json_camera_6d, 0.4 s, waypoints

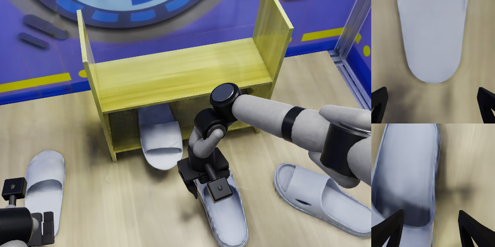R 49 157 909, 12 77 63, -92 32 -21, 55. L -349 244 869, -4 27 96, 99 -12 7, 89. Camera 941, 0 -55 -84
{"right": {"position": [0.049, 0.157, 0.909], "rotation": [0.364, 0.557, -0.747, -0.923, 0.322, -0.210], "gripper": 0.055}, "left": {"position": [-0.349, 0.244, 0.869], "rotation": [-0.131, -0.956, 0.264, 0.991, -0.117, 0.069], "gripper": 0.089}}

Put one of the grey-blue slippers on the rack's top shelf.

{"right": {"position": [0.059, 0.211, 0.948], "rotation": [0.365, 0.551, -0.750, -0.923, 0.316, -0.217], "gripper": 0.043}, "left": {"position": [-0.349, 0.245, 0.869], "rotation": [-0.131, -0.955, 0.264, 0.991, -0.117, 0.069], "gripper": 0.090}}
